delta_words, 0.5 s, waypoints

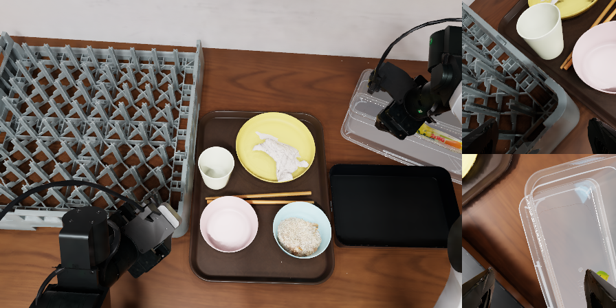R 334 691 445, -14 93 34, 68 -16 72, 62. L -125 684 218, 37 62 69, 66 34 -66, 61. Camera 846, 1 89 46, 100 -1 0

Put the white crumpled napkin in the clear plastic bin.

R left 95 up 14 near 22 tipnear 5 cw 12 tipleft 3 open 8 L right 23 up 7 near 2 tipnear 4 cw 13 tipleft 11 close 3
